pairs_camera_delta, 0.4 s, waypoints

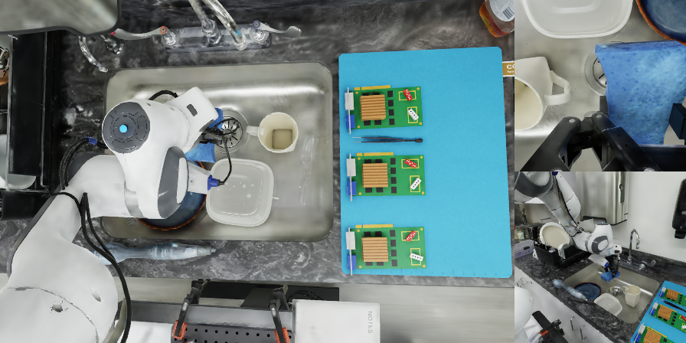R -121 -82 874, 17 -7 98, -98 -16 15, 58. Camera 865, -13 -8 -99

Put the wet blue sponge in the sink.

position x=-6 y=-29 z=+75 rotation rx=+1.4 ry=-0.1 rz=+2.1 grip=-40
